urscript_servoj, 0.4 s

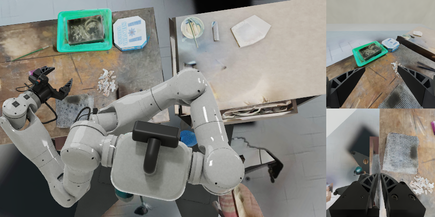R joints -14 -112 -22 -98 98 55 -29, 83 255 103, -3 32 -95, 94 33 8, 5. L joints 122 -80 -153 -119 2 29 -82, 254 414 182, 75 -31 -58, -36 -93 2, 90. Camera -33 -38 1691, 15 3 -99, 19 -98 0
servoj([-0.2478, -1.9574, -0.3869, -1.7133, 1.7177, 0.9672, -0.5086]) # right
rq_move(241) # right
servoj([2.1300, -1.4021, -2.6660, -2.0855, 0.0396, 0.5036, -1.4379]) # left
rq_move(0) # left

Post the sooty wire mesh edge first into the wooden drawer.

servoj([-0.2554, -1.9612, -0.4194, -1.6993, 1.6911, 0.9464, -0.4920]) # right
rq_move(255) # right
